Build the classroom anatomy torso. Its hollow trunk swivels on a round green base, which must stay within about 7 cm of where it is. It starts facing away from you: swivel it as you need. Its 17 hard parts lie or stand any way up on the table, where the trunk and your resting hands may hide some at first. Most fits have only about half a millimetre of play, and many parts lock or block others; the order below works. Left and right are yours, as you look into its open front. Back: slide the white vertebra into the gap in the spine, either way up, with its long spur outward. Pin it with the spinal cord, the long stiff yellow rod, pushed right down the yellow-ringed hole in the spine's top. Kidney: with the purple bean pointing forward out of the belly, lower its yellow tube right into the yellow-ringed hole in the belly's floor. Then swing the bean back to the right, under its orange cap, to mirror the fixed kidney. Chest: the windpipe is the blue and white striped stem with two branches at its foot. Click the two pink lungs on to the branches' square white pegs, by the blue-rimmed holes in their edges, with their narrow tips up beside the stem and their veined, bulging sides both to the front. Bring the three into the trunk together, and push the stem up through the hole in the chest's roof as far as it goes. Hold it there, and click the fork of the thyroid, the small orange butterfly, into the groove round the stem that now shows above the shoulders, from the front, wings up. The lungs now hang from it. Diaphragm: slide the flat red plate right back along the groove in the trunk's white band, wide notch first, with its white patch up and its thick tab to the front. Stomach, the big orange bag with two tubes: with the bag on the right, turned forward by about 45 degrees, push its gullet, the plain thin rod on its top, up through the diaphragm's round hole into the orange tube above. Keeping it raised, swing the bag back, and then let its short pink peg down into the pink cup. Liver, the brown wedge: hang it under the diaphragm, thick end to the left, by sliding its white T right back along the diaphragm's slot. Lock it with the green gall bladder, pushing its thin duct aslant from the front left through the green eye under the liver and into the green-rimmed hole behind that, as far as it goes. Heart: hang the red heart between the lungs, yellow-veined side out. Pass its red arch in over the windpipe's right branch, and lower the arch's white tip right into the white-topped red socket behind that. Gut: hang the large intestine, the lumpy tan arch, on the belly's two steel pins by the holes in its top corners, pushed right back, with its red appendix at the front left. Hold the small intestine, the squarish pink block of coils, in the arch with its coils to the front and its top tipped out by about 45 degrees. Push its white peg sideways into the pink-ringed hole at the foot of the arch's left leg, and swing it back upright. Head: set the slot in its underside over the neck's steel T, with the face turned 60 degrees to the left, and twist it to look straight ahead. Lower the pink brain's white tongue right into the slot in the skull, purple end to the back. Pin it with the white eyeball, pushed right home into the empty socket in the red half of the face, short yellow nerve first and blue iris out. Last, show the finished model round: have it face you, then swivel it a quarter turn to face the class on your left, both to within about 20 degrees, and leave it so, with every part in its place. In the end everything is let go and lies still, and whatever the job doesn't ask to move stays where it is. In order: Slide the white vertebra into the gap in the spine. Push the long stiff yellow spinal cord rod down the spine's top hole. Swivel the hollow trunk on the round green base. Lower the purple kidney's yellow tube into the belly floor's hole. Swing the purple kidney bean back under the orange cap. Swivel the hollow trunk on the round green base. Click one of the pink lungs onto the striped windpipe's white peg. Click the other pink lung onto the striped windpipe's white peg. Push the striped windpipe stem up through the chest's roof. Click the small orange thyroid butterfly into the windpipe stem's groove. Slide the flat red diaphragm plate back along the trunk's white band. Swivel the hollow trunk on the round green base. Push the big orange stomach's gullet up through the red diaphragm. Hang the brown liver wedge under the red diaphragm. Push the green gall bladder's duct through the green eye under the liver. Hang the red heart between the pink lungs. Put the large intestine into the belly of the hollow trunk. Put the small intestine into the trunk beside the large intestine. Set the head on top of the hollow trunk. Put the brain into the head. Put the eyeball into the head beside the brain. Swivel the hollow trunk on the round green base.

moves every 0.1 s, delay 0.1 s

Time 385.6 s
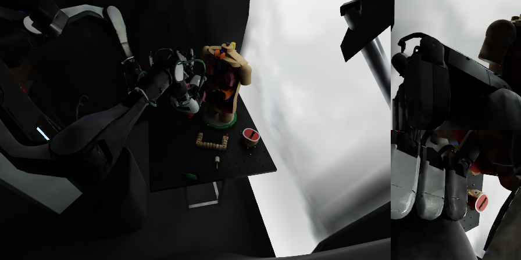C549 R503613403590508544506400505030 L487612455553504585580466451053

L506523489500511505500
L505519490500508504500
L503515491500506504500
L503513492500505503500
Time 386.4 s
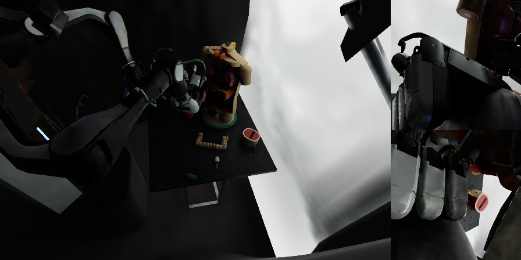C549 R503613403590508544506400505030 L490623449568511573572472437053

L501508495500504502500
L501507496501503502500
L501505498
L500503500
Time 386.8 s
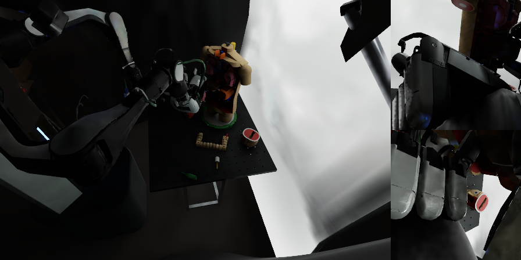C549 R503613403590508544506400505030 L491626448571512570570473434053

hold
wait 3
R498500500500503499490
R496501500500506499490
R495501500499506499490
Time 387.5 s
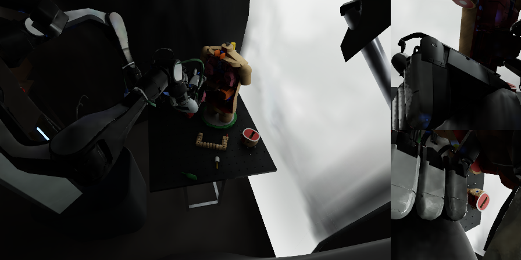C549 R503613403591508540507400504030 L491626448571513570570473434053

R495501501499505499490
R496501502499505499490
R497501502499506499490
R498501503499506499490
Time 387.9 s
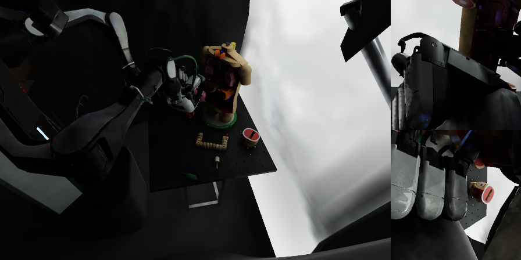C549 R502613403595508531507400503030 L491626448571513570570473434053

R497501503498505499490
R497501503498505499490
R497501504499505499490
R498501504499503499490
